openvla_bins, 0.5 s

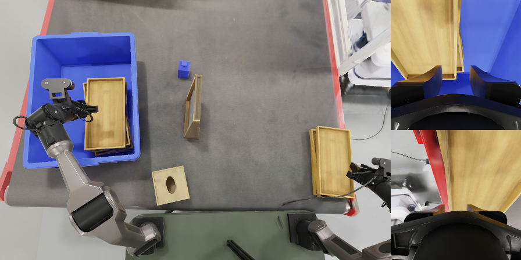R 621 141 896, -2 -35 94, -99 -13 -7, 34. L -393 -77 786, -12 -24 96, -99 6 -11, 37. Camera 952, 8 -25 -96

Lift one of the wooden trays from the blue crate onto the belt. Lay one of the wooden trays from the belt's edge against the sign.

128 128 128 128 128 128 102 128 128 128 128 128 128 109
